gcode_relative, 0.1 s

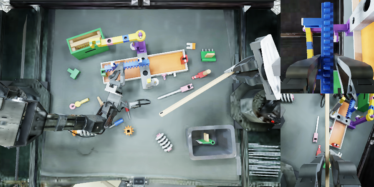R 90 -256 246, 9 47 -88, 83 45 32, 8. L 141 66 92, 94 -35 -1, 0 1 -100, 21. Camera -5 -7 717, 7 1 -100, 1 -100 0

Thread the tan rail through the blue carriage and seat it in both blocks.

T1 G91 G1 X5.2 Y-0.9 Z-4.0 A-0.5 B0.4 C-0.8 S0.0
T2 G91 G1 X0.0 Y0.0 Z0.0 A0.0 B0.0 C0.0 S0.0
